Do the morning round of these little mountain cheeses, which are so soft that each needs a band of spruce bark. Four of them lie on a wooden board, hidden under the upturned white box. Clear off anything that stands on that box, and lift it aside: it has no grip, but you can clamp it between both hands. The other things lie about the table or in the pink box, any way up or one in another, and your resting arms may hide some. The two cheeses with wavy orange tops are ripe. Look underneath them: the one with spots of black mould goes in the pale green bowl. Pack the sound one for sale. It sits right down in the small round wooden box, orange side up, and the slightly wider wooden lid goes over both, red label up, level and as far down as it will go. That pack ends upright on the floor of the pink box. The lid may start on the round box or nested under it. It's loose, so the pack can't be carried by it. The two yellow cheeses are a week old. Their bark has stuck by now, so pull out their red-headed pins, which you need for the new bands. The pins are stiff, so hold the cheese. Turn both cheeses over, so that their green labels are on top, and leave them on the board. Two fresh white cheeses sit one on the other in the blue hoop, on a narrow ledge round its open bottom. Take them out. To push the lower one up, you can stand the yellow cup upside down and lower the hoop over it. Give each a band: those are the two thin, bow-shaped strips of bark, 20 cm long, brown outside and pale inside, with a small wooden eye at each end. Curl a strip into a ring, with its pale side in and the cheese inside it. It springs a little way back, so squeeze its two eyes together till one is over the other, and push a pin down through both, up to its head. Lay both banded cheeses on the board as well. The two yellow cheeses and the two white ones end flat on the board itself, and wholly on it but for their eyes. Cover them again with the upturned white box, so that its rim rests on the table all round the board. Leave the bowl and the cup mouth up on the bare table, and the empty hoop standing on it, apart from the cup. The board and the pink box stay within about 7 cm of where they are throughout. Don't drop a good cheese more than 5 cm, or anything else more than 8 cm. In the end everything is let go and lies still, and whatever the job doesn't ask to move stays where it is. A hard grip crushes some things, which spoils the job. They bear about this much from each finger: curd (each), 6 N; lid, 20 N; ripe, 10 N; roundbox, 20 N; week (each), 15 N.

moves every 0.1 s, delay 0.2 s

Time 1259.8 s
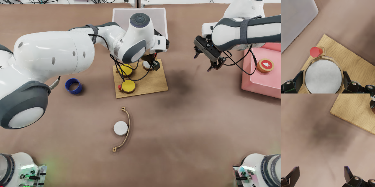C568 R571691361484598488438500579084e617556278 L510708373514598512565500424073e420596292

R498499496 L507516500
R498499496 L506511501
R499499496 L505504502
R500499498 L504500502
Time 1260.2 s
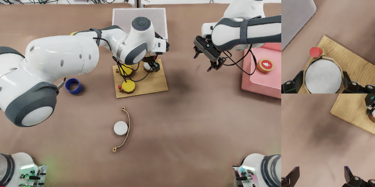C568 R570691360484598487438500578084e617556278 L511714373514598511564500423073e421601293

L503499501
L503499501
L503499501
L503499501
L503499501
L503499501
L502499501
hold
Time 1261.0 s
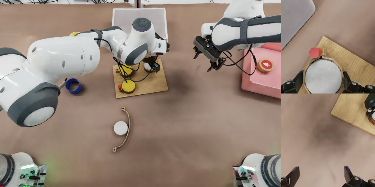C568 R570691360484598487438500578084e617556278 L511715373514598511564500423073e422602294

hold
hold
hold
hold
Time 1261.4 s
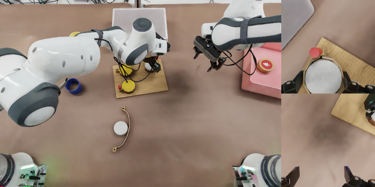C568 R570690360484598487438500578084e617556278 L512715373515598511563500423073e422603294

hold
hold
hold
hold
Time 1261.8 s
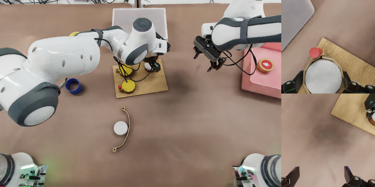C568 R570690360484598487438500578084e617556278 L512715374514598512563500422073e422603294

L500498498
L500496497
L501496494
L501497492
L500497491
L499499492
L498500493
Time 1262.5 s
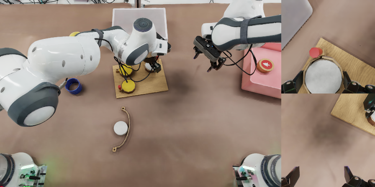C568 R570690360484598487438500578084e617556278 L513715373515598511563500422073e422603294

L497500494
L497500494
L497500494
L496500494
L496500495
L496499496
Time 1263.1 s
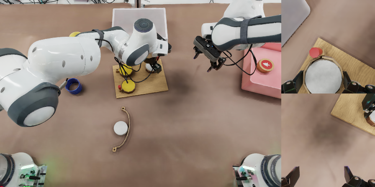C568 R570690360484598487438500578084e617556278 L513715372515598511562500422073e422603294

L496499496
L496499496
L496499496
L496499496
L497499497
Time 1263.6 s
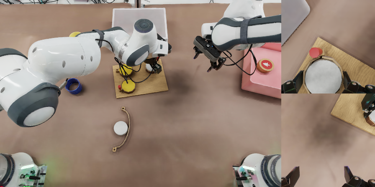C568 R570690360484598487438500578084e617556278 L513715372514598511563500422073e422603294

L497499499
L497499501
L498499502
L498499503
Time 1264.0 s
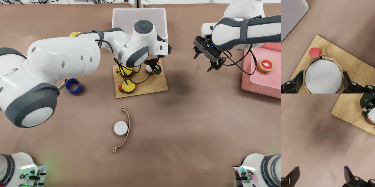C568 R570690360484598487438500578084e617556278 L513715370514598511563500422073e422601293

L498499503
L498499503
L498499503
L498499503
L498499503
L499499502
L500499502
hold
